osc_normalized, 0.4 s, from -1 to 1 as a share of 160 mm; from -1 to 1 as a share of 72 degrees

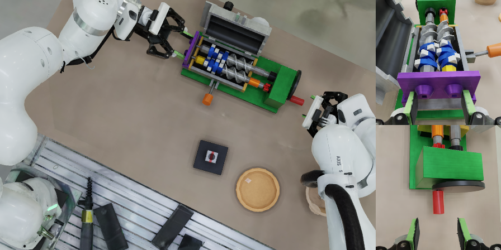R 585 -205 128, 24 51 -83, 95 5 31, 49. L 599 175 92, 3 -91 -42, -100 -4 1, 56. Camera 275 16 1325, 10 5 -99, 44 -90 0

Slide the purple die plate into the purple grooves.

[0.000, 0.000, 0.000, 0.000, 0.000, 0.000, -0.11, -0.001, -0.004, -0.066, 0.000, 0.000, 0.000, 0.61]
